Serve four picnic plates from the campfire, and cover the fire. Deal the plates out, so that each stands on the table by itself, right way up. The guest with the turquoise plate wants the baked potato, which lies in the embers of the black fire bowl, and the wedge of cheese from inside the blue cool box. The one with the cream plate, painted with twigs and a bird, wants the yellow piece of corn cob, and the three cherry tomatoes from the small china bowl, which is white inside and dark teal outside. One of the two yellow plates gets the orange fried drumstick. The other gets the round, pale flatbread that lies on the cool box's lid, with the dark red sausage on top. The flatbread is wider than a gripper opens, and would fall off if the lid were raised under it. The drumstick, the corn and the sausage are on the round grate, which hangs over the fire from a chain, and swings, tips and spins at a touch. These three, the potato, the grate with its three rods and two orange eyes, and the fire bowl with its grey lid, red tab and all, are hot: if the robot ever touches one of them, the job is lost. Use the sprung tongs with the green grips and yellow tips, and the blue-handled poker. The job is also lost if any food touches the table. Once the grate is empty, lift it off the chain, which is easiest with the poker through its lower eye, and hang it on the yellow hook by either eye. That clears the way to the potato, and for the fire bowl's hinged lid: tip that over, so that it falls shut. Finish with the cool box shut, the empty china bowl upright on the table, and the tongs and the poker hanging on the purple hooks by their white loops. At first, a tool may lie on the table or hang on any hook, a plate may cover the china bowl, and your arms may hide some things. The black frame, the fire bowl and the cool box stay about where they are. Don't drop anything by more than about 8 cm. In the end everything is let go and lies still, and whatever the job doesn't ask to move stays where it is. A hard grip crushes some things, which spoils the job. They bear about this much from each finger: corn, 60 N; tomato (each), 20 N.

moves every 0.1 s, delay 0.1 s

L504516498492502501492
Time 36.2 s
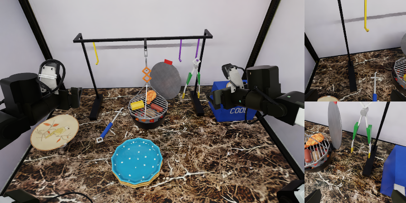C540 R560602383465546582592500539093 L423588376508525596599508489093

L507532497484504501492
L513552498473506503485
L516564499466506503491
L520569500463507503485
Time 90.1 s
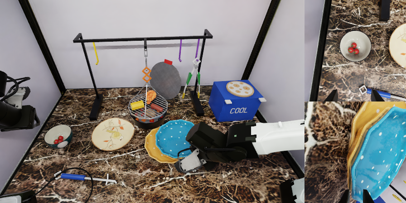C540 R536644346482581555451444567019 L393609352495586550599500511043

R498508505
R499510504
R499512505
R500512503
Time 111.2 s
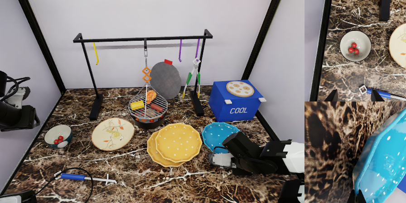C540 R576659348506580560503440580004 L393609352495586550599500511043

R504515489495499500515
R503514489495500501515
R503510491497500501514
R501502494499500502500
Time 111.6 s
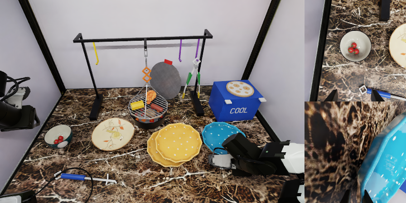C540 R577660348506580559502440580017 L393609352495586550599500511043

R500497493500501502500
R500491492501501502500
R499486491502502503500
R499482491503502503500
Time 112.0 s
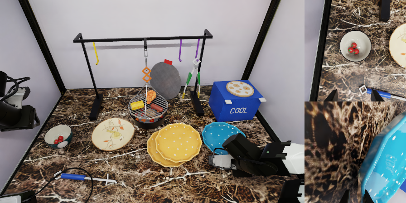C540 R576660347506580560503440580018 L393609352495586550599500511043

R498480494504503502500
R498477496504503502500
R498480499504503502500
R498483502504504503500
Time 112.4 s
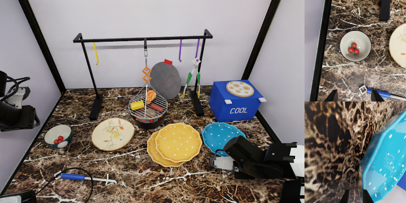C540 R576657344505580560502440580018 L393609352495586550599500511043

R498486504504503503500
R497488504504503503500
R496487505504502503500
R496487505504502503500
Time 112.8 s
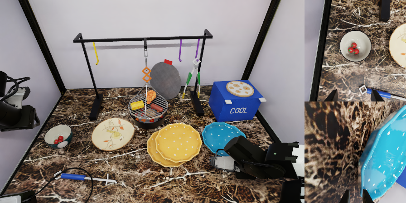C540 R577656343506580560504439579018 L393609352495586550599500511043

R496489505504501503500
R497492503503501502500
R499497501
hold
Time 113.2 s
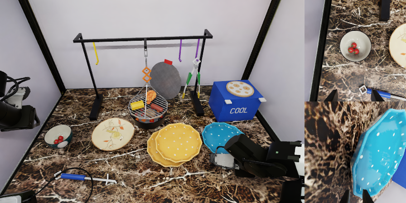C540 R576653344505578563506437577018 L393609352495586550599500511043

hold
hold
hold
R503495495497502500500 L500507508497503501500
R507488490495504501500 L499514516494506502500
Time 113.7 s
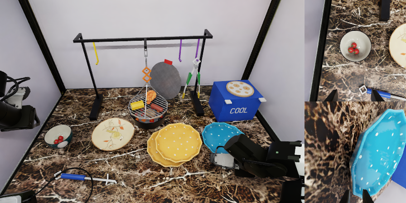C540 R576653344505577563506437577018 L393609352495586550599500511043

R508481494495511508506 L497532528488510503500
R509479498495516514506 L494545538483512504500
R513480503494522518505 L493555543480513504493
R516480506493525521500 L493558544479514503493
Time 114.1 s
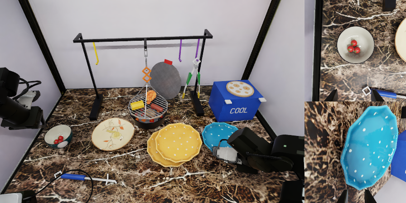C540 R577646345506578562519438576024 L392620359497594535600502503043

R516478507493526522506 L493552541480514503492
R514475508493525524505 L494547539480514502500
R513474508493525524505 L496537533484510502500
R513473509493525525500 L498528526488508501500
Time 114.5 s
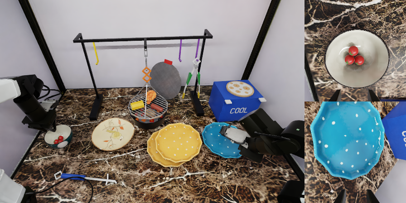C540 R584636350508581558552447567029 L390639371500599510600500492035

R512474509494525525506 L501513513493505501500
R512475509493525525505 L502502505497504501500
R511475509494525525509 L503497500498503501500
R511474510494525526506 L503497498498503501500
